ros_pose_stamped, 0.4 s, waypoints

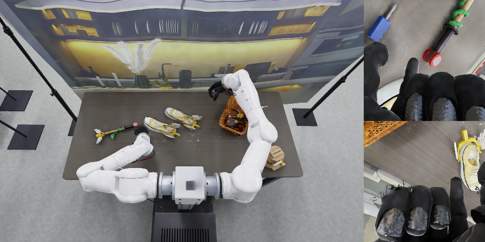R 566 -178 301, -53 36 -77, -84 -16 51, 27, tips 2 -138 202, 5 -168 194, 2 -128 109, 15 -127 98, 24 -125 89. L 405 310 64, -7 23 -97, 97 23 -1, 32, tips -17 138 193, -9 174 188, -18 123 105, -6 123 92, 0 126 80. Camera -151 42 1347, 47 -2 -88, 0 -100 2
right_pose: {position: {x: 0.5659, y: -0.1780, z: 0.3006}, orientation: {x: 0.684, y: -0.645, z: -0.337, w: 0.055}}
right_gripper: {position: 0.0271}
right_thumb: {thumb_x: 0.0019, thumb_y: -0.1380, thumb_z: 0.2025}
right_index: {index_x: 0.0049, index_y: -0.1684, index_z: 0.1943}
right_middle: {middle_x: 0.0023, middle_y: -0.1285, middle_z: 0.1094}
right_ring: {ring_x: 0.0151, ring_y: -0.1270, ring_z: 0.0978}
right_little: {little_x: 0.0244, little_y: -0.1251, little_z: 0.0895}
left_pose: {position: {x: 0.4050, y: 0.3096, z: 0.0643}, orientation: {x: -0.616, y: -0.779, z: -0.070, w: 0.098}}
left_gripper: {position: 0.0318}
left_thumb: {thumb_x: -0.0168, thumb_y: 0.1385, thumb_z: 0.1925}
left_index: {index_x: -0.0088, index_y: 0.1743, index_z: 0.1881}
left_middle: {middle_x: -0.0181, middle_y: 0.1227, middle_z: 0.1048}
left_ring: {ring_x: -0.0060, ring_y: 0.1228, ring_z: 0.0925}
left_little: {little_x: -0.0002, little_y: 0.1259, little_z: 0.0802}

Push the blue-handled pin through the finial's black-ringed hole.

right_pose: {position: {x: 0.5658, y: -0.1779, z: 0.3005}, orientation: {x: 0.684, y: -0.645, z: -0.336, w: 0.055}}
right_gripper: {position: 0.0296}
right_thumb: {thumb_x: 0.0021, thumb_y: -0.1378, thumb_z: 0.2025}
right_index: {index_x: 0.0049, index_y: -0.1683, index_z: 0.1943}
right_little: {little_x: 0.0243, little_y: -0.1251, little_z: 0.0894}
left_pose: {position: {x: 0.3923, y: 0.2917, z: 0.0548}, orientation: {x: -0.621, y: -0.767, z: -0.103, w: 0.124}}
left_gripper: {position: 0.0304}
left_thumb: {thumb_x: -0.0168, thumb_y: 0.1384, thumb_z: 0.1926}
left_index: {index_x: -0.0089, index_y: 0.1744, index_z: 0.1881}
left_ring: {ring_x: -0.0061, ring_y: 0.1229, ring_z: 0.0924}
left_little: {little_x: -0.0003, little_y: 0.1259, little_z: 0.0801}
